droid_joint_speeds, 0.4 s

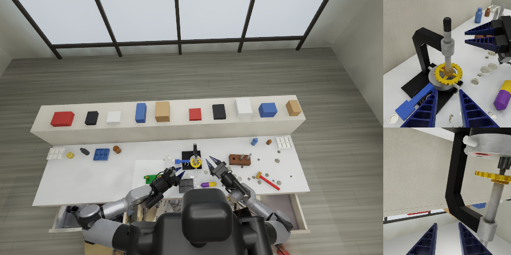R joints -10 -44 40 -96 -43 -19 72, 440 -112 147, 82 55 -15, -57 80 -18, 29. L joints -25 72 -58 -129 -21 19 16, 361 65 187, 61 -70 -38, -76 -65 0, 30. Camera 31 19 1317, 49 -2 -87, -5 -100 0

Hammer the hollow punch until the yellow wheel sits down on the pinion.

[0.59, 0.57, -0.96, -0.49, 0.11, 1.17, -0.55, 0.71, 0.00, 0.00, 0.00, 0.00, 0.00, 0.00, 0.00, 0.71]
